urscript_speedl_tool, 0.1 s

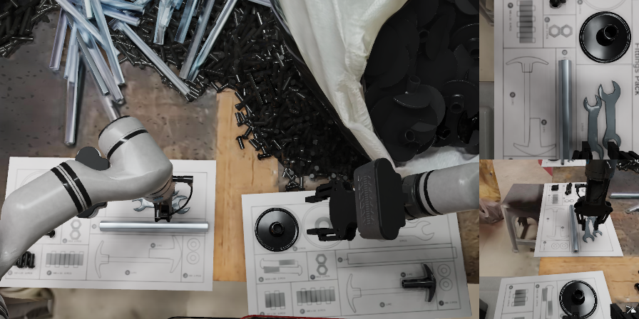R 119 916 133, -61 79 -2, -3 0 100, 43. L -121 995 170, 1 100 0, 2 0 100, 27. Camera 1034, 0 97 24, 100 0 0

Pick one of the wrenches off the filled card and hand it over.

speedl(in_tool([0.000, 0.000, 0.000, 0.00, 0.00, 0.00]), a=5) # right
rq_move(72) # right
speedl(in_tool([0.000, 0.000, 0.000, 0.00, 0.00, 0.00]), a=5) # left
rq_move(146) # left
